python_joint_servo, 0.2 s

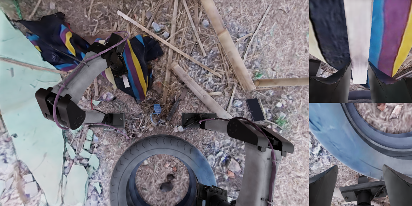R joints 168 88 89 -71 0 2, -297 -237 300, -33 7 -94, 24 97 -1, 73. L joints -22 94 71 -61 -3 -40, 260 178 190, 11 1 -99, 30 -95 2, 26. Camera 53 3 854, 7 -1 -100, 0 -100 1
right.servo_j([2.928, 1.539, 1.547, -1.237, -0.003, 0.031])
right.gripper.move(0.073)
left.servo_j([-0.390, 1.648, 1.240, -1.065, -0.054, -0.698])
left.gripper.move(0.026)

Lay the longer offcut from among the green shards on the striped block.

left.servo_j([-0.402, 1.685, 1.183, -1.015, -0.052, -0.683])
left.gripper.move(0.007)
